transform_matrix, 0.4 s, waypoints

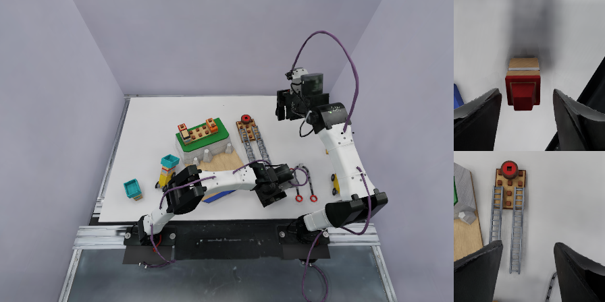R 370 -212 328, 78 20 -59, 24 -97 0, 52. L 145 -155 48, 12 -34 -93, -93 -36 1, 56. Camera -173 14 950, 51 -2 -86, -1 -100 1
right matrix: 0.575 0.244 0.781 0.370 0.143 -0.970 0.198 -0.212 0.805 -0.002 -0.593 0.328; gripper: 0.052
left matrix: 0.333 -0.935 0.124 0.145 -0.870 -0.355 -0.341 -0.155 0.363 0.005 -0.932 0.048; gripper: 0.056

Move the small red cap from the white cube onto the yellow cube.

right matrix: 0.576 0.244 0.780 0.370 0.144 -0.970 0.198 -0.212 0.805 -0.002 -0.593 0.328
left matrix: 0.336 -0.933 0.132 0.145 -0.866 -0.361 -0.345 -0.156 0.370 0.001 -0.929 0.053; gripper: 0.055
